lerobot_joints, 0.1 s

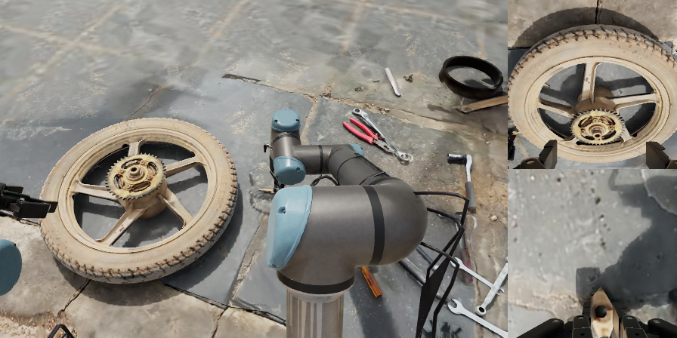R joints 98 -51 87 -126 -90 -77, 657 -73 18, 0 0 -100, -100 8 0, 25. L joints 98 -129 128 -121 -104 21, 331 421 352, 55 -16 -82, 29 96 0, 87. Camera -29 -69 966, 63 7 -78, 12 -99 0
{"right_j1.pos": 98.3, "right_j2.pos": -51.4, "right_j3.pos": 87.2, "right_j4.pos": -125.9, "right_j5.pos": -90.1, "right_j6.pos": -76.8, "right_grip.pos": 29, "left_j1.pos": 98.3, "left_j2.pos": -129.3, "left_j3.pos": 128.0, "left_j4.pos": -120.8, "left_j5.pos": -103.8, "left_j6.pos": 20.8, "left_grip.pos": 100}

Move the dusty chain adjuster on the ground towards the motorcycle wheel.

{"right_j1.pos": 98.4, "right_j2.pos": -51.2, "right_j3.pos": 87.3, "right_j4.pos": -126.0, "right_j5.pos": -90.0, "right_j6.pos": -76.7, "right_grip.pos": 0, "left_j1.pos": 98.3, "left_j2.pos": -129.3, "left_j3.pos": 128.0, "left_j4.pos": -120.8, "left_j5.pos": -103.8, "left_j6.pos": 20.8, "left_grip.pos": 100}
